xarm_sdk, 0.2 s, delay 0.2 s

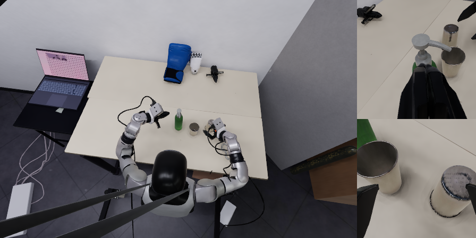R 373 -176 115, 61 56 -56, 66 -75 -2, 80. L 366 66 237, 52 -76 -39, -84 -52 -12, 0. Camera -96 -24 1053, 47 3 -88, 11 -99 2
right.set_servo_cartesian([372.9, -176.5, 114.9, -177.7, -55.7, 39.6])
right.set_gripper_position(832)
left.set_servo_cartesian([365.9, 65.9, 237.1, -163.4, -66.2, -73.4])
left.set_gripper_position(0)

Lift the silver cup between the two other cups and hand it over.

right.set_servo_cartesian([385.1, -208.0, 107.1, -178.1, -50.5, 37.0])
right.set_gripper_position(849)
left.set_servo_cartesian([366.0, 65.9, 237.1, -163.3, -66.2, -73.4])
